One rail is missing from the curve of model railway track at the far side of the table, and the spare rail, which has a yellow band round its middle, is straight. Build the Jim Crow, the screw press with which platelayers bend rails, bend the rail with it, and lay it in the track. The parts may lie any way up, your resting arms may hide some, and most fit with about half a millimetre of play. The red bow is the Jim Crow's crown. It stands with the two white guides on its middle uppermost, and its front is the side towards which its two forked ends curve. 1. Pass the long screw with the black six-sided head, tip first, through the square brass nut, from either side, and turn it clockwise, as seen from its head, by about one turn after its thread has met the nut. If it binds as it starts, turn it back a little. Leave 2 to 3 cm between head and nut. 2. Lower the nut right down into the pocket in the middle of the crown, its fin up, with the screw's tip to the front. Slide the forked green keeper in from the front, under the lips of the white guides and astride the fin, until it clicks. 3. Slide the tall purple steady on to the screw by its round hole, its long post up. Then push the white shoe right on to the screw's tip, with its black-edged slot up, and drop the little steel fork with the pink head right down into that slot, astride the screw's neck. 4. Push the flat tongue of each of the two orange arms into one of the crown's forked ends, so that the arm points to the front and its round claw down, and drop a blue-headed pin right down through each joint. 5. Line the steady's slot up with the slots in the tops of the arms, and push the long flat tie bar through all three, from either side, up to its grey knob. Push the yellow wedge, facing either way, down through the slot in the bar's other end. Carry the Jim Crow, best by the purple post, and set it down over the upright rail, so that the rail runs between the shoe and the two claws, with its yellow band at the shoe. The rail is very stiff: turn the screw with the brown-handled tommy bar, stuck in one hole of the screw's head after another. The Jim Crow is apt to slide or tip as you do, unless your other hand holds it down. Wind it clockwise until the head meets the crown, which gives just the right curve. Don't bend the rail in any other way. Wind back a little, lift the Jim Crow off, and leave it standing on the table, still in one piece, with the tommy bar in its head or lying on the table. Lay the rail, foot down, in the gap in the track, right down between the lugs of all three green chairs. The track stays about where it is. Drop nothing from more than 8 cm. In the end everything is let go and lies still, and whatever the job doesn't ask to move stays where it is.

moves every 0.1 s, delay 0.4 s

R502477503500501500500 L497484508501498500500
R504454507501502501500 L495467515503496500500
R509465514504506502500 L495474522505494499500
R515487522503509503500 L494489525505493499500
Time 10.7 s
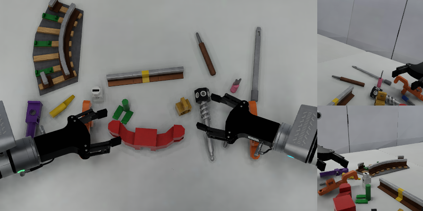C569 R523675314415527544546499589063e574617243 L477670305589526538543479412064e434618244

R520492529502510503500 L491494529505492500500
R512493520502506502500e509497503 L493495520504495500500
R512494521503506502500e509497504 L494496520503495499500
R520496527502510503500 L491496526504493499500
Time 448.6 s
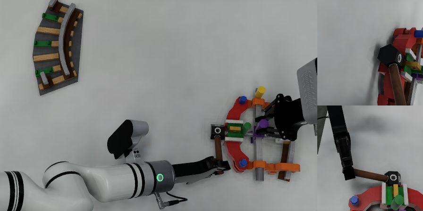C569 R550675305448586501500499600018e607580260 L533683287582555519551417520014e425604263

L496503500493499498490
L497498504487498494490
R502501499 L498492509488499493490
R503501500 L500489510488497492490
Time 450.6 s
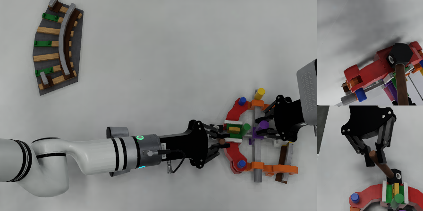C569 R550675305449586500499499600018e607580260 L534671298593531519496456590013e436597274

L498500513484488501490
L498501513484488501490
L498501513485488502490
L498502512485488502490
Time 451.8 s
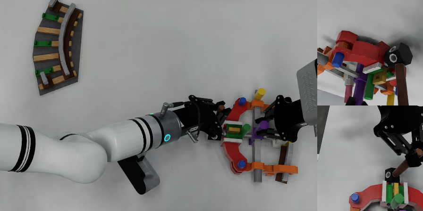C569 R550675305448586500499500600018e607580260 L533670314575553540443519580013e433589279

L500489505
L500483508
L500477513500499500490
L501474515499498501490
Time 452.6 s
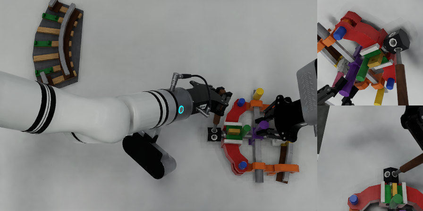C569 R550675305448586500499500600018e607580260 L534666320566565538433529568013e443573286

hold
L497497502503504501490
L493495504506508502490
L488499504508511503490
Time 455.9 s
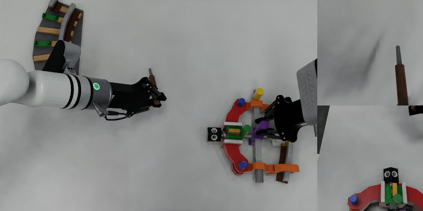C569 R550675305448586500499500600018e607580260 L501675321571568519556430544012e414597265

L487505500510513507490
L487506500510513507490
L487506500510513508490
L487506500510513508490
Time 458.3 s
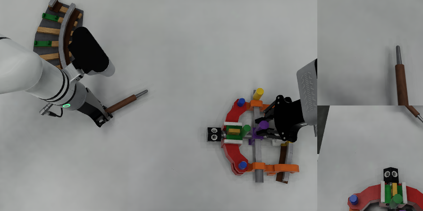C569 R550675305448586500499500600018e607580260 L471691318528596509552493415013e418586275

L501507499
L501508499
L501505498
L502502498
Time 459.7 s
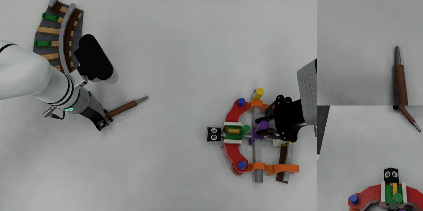C569 R550674305449586500499500600018e608579260 L471696318526596508549494413018e421589275

R475487517 L499495499
R470493520 L497490499
R469501519 L493486500
R473505516 L492486500
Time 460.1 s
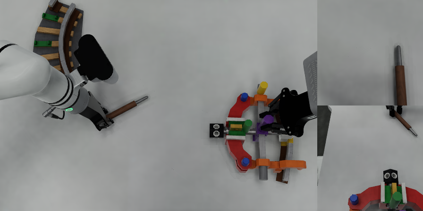C569 R549667306449586500500500600018e609575261 L471696318526596508549494413023e421589275

R481505510 L494490501
R489508505 L495491501
R495511502 L496490500
R497512501 L496491501
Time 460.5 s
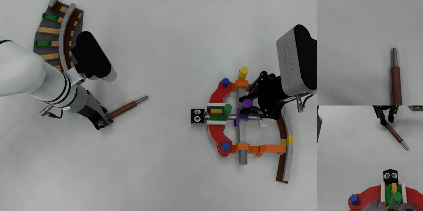C569 R540665312449586500500500600018e603575267 L471693318527596508549494413023e419587275

R497509501 L496492501
R497506501 L498495501
R498505500 L499497501
R498505500
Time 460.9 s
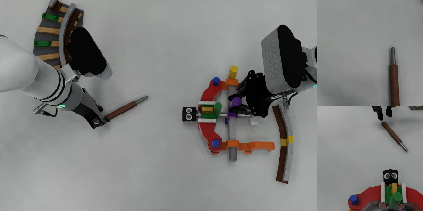C569 R536670315449586500499500600018e598578270 L469688317526596508549494413023e416584275

R498506500
R498506501
R498505501
R498503500
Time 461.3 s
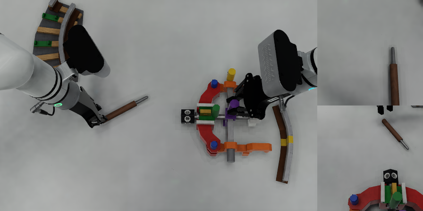C569 R535673315449586500499500600018e597580270 L468687317526596508549494413023e414582275

hold
hold
hold
hold
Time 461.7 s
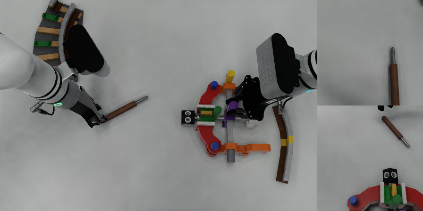C569 R535675315449586500499500600018e596582270 L468687317526596508549494413023e414582275

R499499500500500501524 L504486501501504498500
R499499500500500501524 L509472502502508497500
R500500500500500500519 L510468503502508496500
R502502499 L509468502503508496500
R502501499 L509467502503508496500
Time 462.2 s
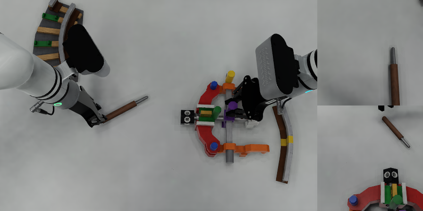C569 R535675315448586500499499600020e596582270 L469686317527596508548494412023e414581275

L508469502503508497500
L509469502503508496500
L510468502503508496500
L509470502502507496500
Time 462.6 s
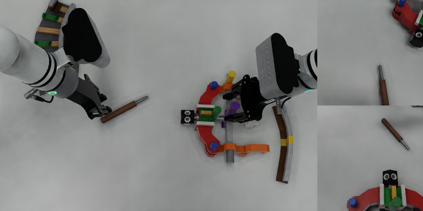C569 R534675315448585500499499600040e596582270 L473673318533594508536495407023e411576276

L509469502503508496500
L510467502503508496500
L510469502503508496500
R502497500 L510469501504507496500
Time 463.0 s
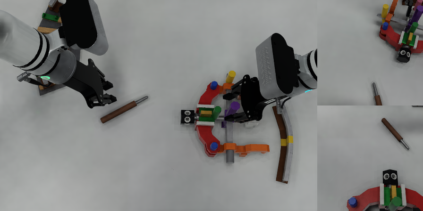C569 R535675315448585500499499600040e596582270 L477661319539592508526497403023e408571276

R504494500 L510467501504508496500e497483500
R504493500 L510469501504508496500
R506489501 L505483503502503498500
R508485501 L500496501
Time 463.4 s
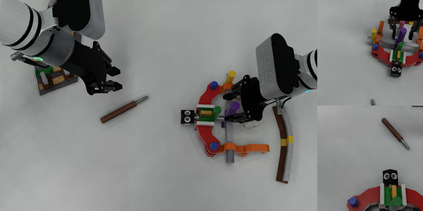C569 R535675315448585500499499600040e596582270 L482646319546589507513501401023e407565276

R509483501
R509483501
R511491497497508498487
R512498494495515495487
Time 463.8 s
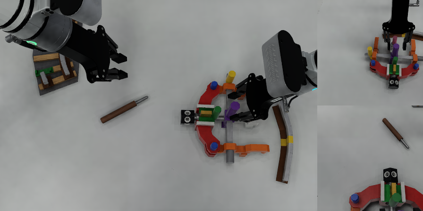C569 R537672315448586500498499600040e598580270 L485637320550586507505505400023e407561276

R514502492495516494491
R514501494496516494500
R514502494496517495500
R513501494496517495500
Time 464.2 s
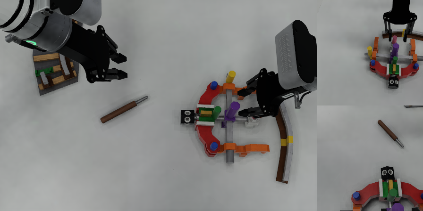C569 R541667314450587501507503600033e602575268 L485637320550586507505505400023e407561276

R514502493496517495500
R513501494497516495500
R513500495498517495500e503479500
R512500495498517495500e501478501
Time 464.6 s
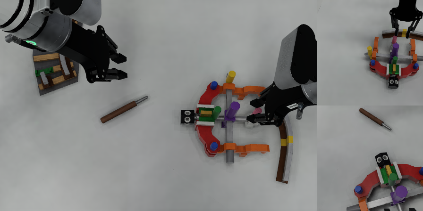C569 R546668310458591506533510594028e607570265 L485637320550586507505505400023e407561276

R512498497499516495500
R511499496500516496500
R511500495500516496500
R511500495499517496500
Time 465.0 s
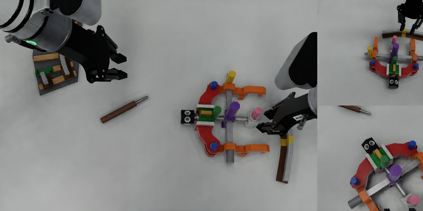C569 R552670306467594509558512580028e609563264 L485637320550586507505505400023e407561276

R511499495500517497500
R511500494500516497500
R512501493500516496500
R512502492500517496500
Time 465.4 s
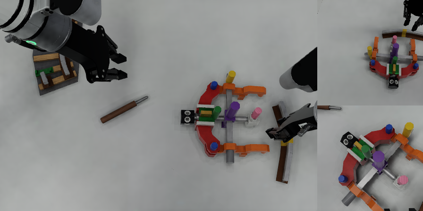C569 R556670303475596514576510564028e609558264 L485637320550586507505505400023e407561276

R512502492501517497500
R511503492501517498500
R506502494501509498500
R505502495501508499500
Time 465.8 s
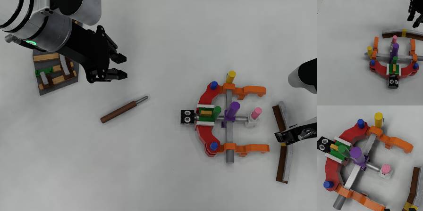C569 R562671300486597519593506537028e610557263 L485637320550586507505505400023e407561276

R505501495501511499500
R507502493500511498500
R502501497501505500500
R502501498501504500500
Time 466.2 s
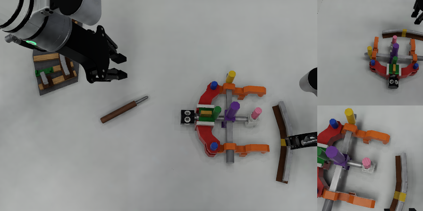C569 R566671297493597522598503519028e611559261 L485637320550586507505505400023e407561276

R504501497501507499500e500502500
R504501496501508499500
R503501496501507499500
R502500497501506500500
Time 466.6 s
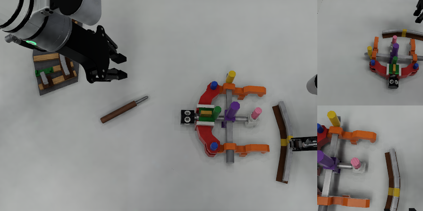C569 R568672295497597524600501505028e612562260 L485637320550586507505505400023e407561276

R501500498
hold
hold
hold
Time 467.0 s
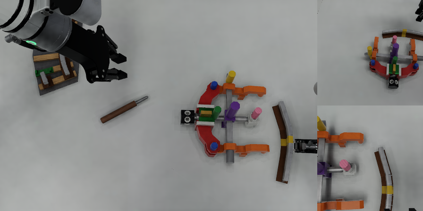C569 R570672294502597526600500493028e612563259 L485637320550586507505505400023e407561276

hold
R499513509
R500526517
R499522511
R497520508
R498522510499500500500
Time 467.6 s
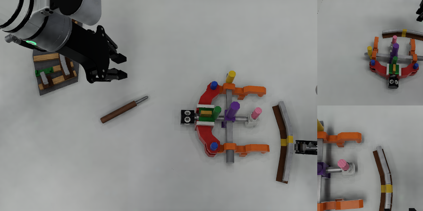C569 R571673294502597526600500492028e612565259 L485637320550586507505505400023e407561276

R498521509
R496517506
R497515504
R498513502
